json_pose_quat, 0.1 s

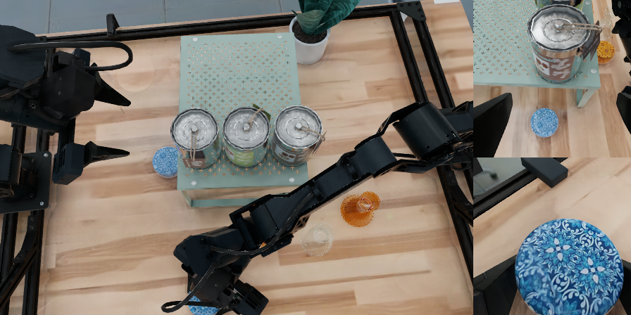R -262 94 20, -51 49 -70, 69 73 1, 64. L -9 179 269, -2 -71 -70, -100 3 0, 79. Camera -263 24 775, 35 -2 -94, -10 -99 -2
{"right": {"position": [-0.262, 0.094, 0.020], "rotation": [0.358, -0.340, -0.857, -0.146], "gripper": 0.064}, "left": {"position": [-0.009, 0.179, 0.269], "rotation": [0.279, 0.643, -0.661, 0.269], "gripper": 0.079}}

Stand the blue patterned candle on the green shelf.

{"right": {"position": [-0.261, 0.093, 0.037], "rotation": [0.356, -0.342, -0.858, -0.145], "gripper": 0.022}, "left": {"rotation": [0.279, 0.643, -0.660, 0.270], "gripper": 0.080}}
